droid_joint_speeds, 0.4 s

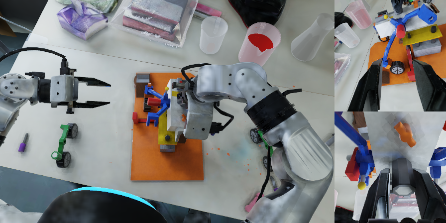R joints -99 -49 77 19 -16 -51 62, 330 -48 151, 21 25 -94, -14 96 22, 22. L joints -33 73 -19 3 -44 -6 -65, 305 132 182, 28 -87 -40, -92 -12 -37, 31. Camera 83 -44 682, 37 6 -93, 16 -99 0

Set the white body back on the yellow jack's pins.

[-0.11, 0.13, 0.06, -0.05, 0.10, 0.15, 0.21, 0.91, 0.00, 0.00, 0.00, 0.00, 0.00, 0.00, 0.00, 0.61]
